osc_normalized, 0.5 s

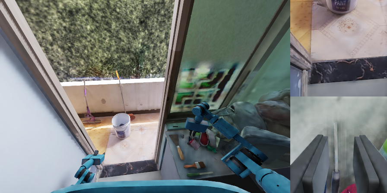R 543 -387 24, 0 1 -100, -29 -96 -1, 17. L 512 420 -215, 70 1 -71, 0 -100 -2, 72. Base. Camera 57 0 742, 82 -1 -57, -2 -100 -1

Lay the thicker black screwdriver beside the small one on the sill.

[0.004, -0.001, -0.073, -0.010, 0.001, 0.001, 1.00, 0.000, 0.000, 0.000, 0.000, 0.000, 0.000, -1.00, 0.000, 0.000, 0.000]
